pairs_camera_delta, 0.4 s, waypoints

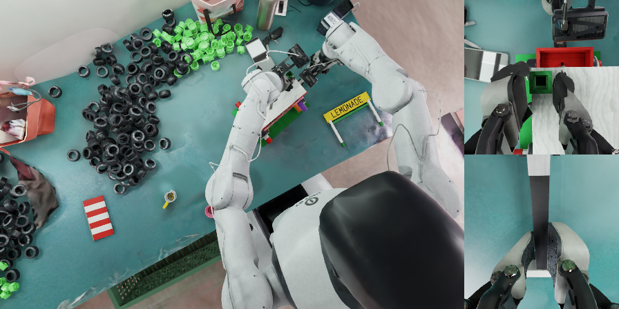R 337 -348 1251, -16 20 97, -68 -73 4, 12. L 202 -283 1074, 49 -38 78, 63 78 -2, 21. Camera 1265, 0 -4 -100

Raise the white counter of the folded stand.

R: position x=+0 y=+0 z=+0 rotation rx=+0.0 ry=-0.1 rz=+0.0 grip=-12 | L: position x=+9 y=-7 z=-1 rotation rx=+0.1 ry=+0.0 rz=+0.1 grip=-21
